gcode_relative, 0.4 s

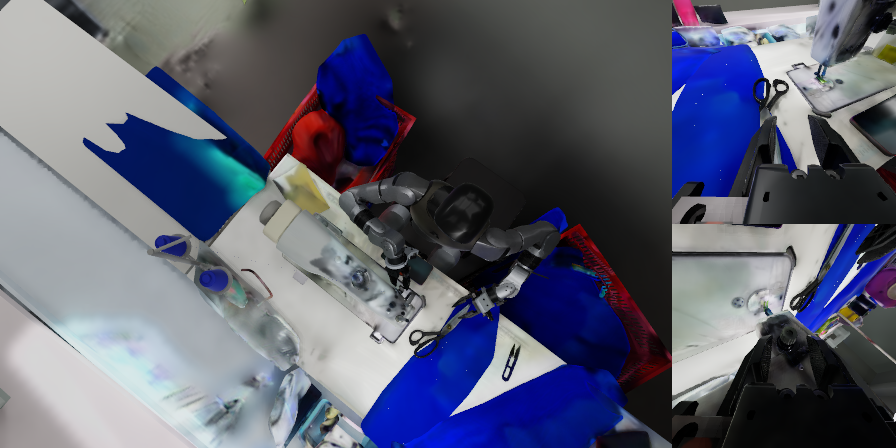R 217 23 137, 40 61 -68, -19 78 59, 37. L 164 220 84, 83 -37 -42, -40 -92 0, 34. Camera 373 -112 1451, -14 -11 -98, -62 79 0

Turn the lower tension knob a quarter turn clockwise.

T1 G91 G1 X3.6 Y4.1 Z-3.8 A-0.1 B-0.2 C-0.1 S0.0
T2 G91 G1 X0.0 Y0.0 Z0.0 A0.0 B0.0 C0.0 S35.0
